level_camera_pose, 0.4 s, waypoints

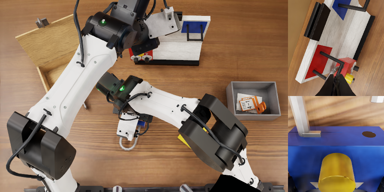R -33 877 256, 6 99 15, -97 2 26, 76. L 13 653 411, 36 79 50, 34 38 -86, 0. Camera 910, -1 94 33, 100 1 0
R492719314506599515403502526076 L503663353536579550534538414000

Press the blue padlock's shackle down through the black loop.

R492705318496596528407486533060 L514654355561565545542521412000
